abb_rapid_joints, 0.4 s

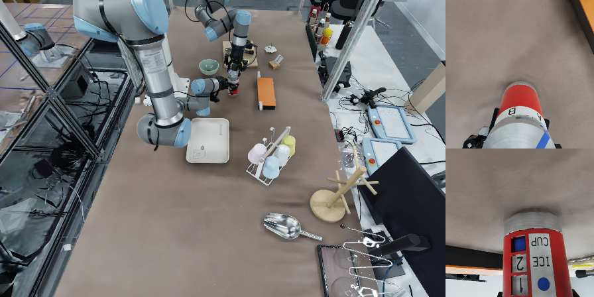R joints 13 -59 76 -7 64 -156, 415 14 85, 62 67 -41, -73 68 1, 68. L joints -33 -137 -93 -90 -122 231, 414 15 152, -11 -19 -98, 86 -51 0, 72. Camera 413 -1138 1000, -3 58 -81, 100 6 0
T_ROB_R: MoveAbsJ [13.0,-58.5,75.8,-6.5,64.3,-156.3], vmax, fine, tool0;
T_ROB_R: g_MoveTo 67.9;
T_ROB_L: MoveAbsJ [-33.3,-137.0,-93.2,-90.2,-122.1,230.9], vmax, fine, tool0;
T_ROB_L: g_MoveTo 71.8;

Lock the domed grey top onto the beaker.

T_ROB_R: MoveAbsJ [13.0,-58.7,75.8,-6.9,64.5,-156.3], vmax, fine, tool0;
T_ROB_R: g_MoveTo 27.9;
T_ROB_L: MoveAbsJ [-31.4,-139.3,-93.4,-84.5,-116.5,231.4], vmax, fine, tool0;
T_ROB_L: g_MoveTo 32.0;
